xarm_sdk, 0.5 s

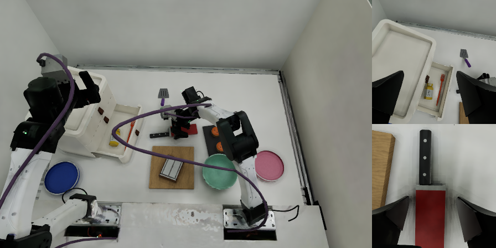R 383 7 25, -12 71 -70, 98 17 1, 80. L 341 297 377, 94 8 -33, 12 -99 11, 91. Camera -89 -42 963, 47 0 -88, 3 -100 2
right.set_servo_cartesian([382.9, 6.7, 25.2, 179.2, -45.9, 100.6])
right.set_gripper_position(750)
left.set_servo_cartesian([340.6, 297.1, 377.5, 161.1, -69.5, 24.8])
left.set_gripper_position(850)

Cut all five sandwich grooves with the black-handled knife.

right.set_servo_cartesian([379.5, 3.9, 20.8, 179.7, -45.1, 99.8])
right.set_gripper_position(748)
left.set_servo_cartesian([340.6, 297.2, 377.7, 161.1, -69.6, 24.8])
